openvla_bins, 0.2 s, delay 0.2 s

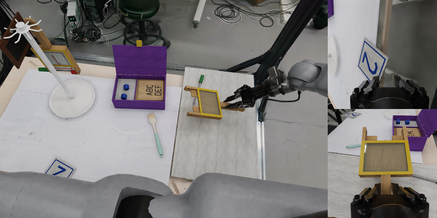R 249 -16 886, -76 34 56, -5 -88 47, 22. L -444 321 810, -1 -34 94, 1 94 34, 29. Camera 872, 0 -47 -88

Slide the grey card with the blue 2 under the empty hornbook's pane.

128 128 128 128 128 128 0 128 125 130 128 128 128 87
